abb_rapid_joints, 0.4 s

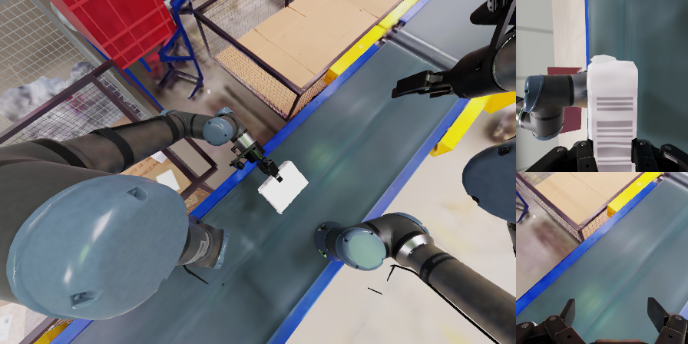R joints -71 -54 -111 -78 83 15, 375 -355 817, 46 2 -89, 3 -100 -1, 87. L joints -98 -100 -126 -94 42 237, 228 -64 512, -60 -67 -44, 29 33 -90, 39. Camera 72 -7 1154, 27 3 -96, 4 -100 -2
T_ROB_R: MoveAbsJ [-71.4,-54.2,-111.1,-78.5,82.6,15.3], vmax, fine, tool0;
T_ROB_R: g_MoveTo 87.1;
T_ROB_L: MoveAbsJ [-98.2,-100.1,-125.7,-93.5,41.6,236.7], vmax, fine, tool0;
T_ROB_L: g_MoveTo 38.9;

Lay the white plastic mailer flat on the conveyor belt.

T_ROB_L: MoveAbsJ [-104.4,-108.6,-127.0,-83.0,37.3,234.5], vmax, fine, tool0;
T_ROB_L: g_MoveTo 0.0;
